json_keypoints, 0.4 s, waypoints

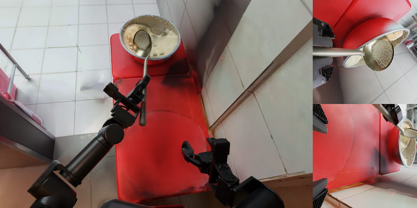R 377 -232 184, 80 10 -59, 12 -99 -1, 82. L 689 -29 152, 90 -37 -23, 0 -52 85, 20. Camera 154 4 931, 45 -10 -89, -5 -100 8
{"right": {"points": [280.5, -243.7, 254.3, 370.8, -181.1, 184.0, 382.9, -282.7, 183.5]}, "left": {"points": [581.3, 15.3, 179.7, 689.2, -39.8, 169.0, 689.0, -18.8, 134.7]}}

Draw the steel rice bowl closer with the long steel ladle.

{"left": {"points": [538.4, 17.5, 167.3, 645.2, -33.5, 145.3, 644.9, -22.9, 128.4]}}
